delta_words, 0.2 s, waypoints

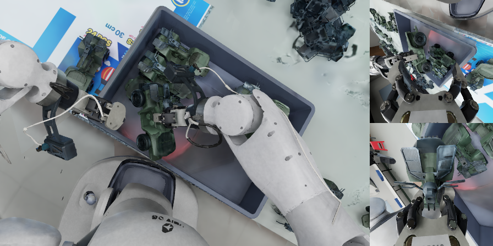R 38 732 60, -63 78 4, 77 62 14, 27. L -88 692 56, 58 75 -31, -74 65 19, 108. Camera 956, 14 99 6, 99 -14 0

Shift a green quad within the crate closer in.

R right 29 up 4 near 21 tipaway 2 ccw 6 tipright 5 close 27 L left 22 down 6 away 25 tipaway 3 tipleft 5 open 1
